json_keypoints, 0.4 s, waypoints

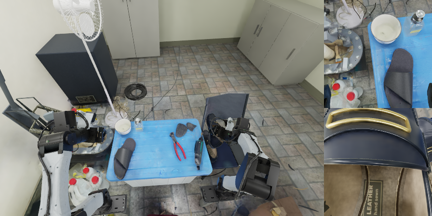R 305 -359 306, 58 34 -74, -23 -81 -54, 86. L 268 317 507, 62 -9 -78, -16 -99 -2, 97. Camera -110 9 1090, 65 -4 -76, -9 -100 -2
{"right": {"points": [236.1, -399.1, 395.6, 317.3, -315.8, 334.9, 293.2, -401.4, 277.6]}, "left": {"points": [193.7, 327.7, 600.7, 258.7, 259.6, 506.0, 277.7, 374.9, 508.3]}}

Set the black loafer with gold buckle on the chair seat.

{"right": {"points": [249.6, -465.0, 309.1, 320.8, -422.6, 216.6, 317.6, -486.1, 207.3]}, "left": {"points": [216.5, 357.2, 613.3, 273.1, 299.7, 506.7, 271.9, 417.7, 507.7]}}
